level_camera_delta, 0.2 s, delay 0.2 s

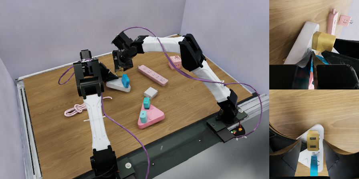R -79 756 911, -40 77 49, 90 22 39, 49. L -102 789 882, 61 57 55, 49 -82 31, 0. Camera 837, 0 71 70, 100 -1 0

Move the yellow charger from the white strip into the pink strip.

R501504500500500499499 L498505498497498502500
